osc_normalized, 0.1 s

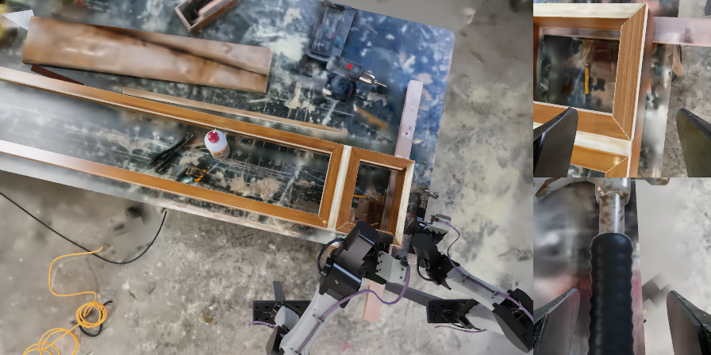R 317 -204 20, 83 -29 -48, -31 -95 5, 65. L 232 75 329, 8 -76 -64, -96 13 -26, 73. Camera 257 368 1313, 17 0 -99, -1 -100 0

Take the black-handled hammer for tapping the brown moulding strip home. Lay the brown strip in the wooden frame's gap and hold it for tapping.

[-0.007, -0.021, 0.047, 0.011, -0.015, -0.006, -0.49, 0.000, 0.000, 0.000, 0.000, 0.000, 0.000, -0.69]
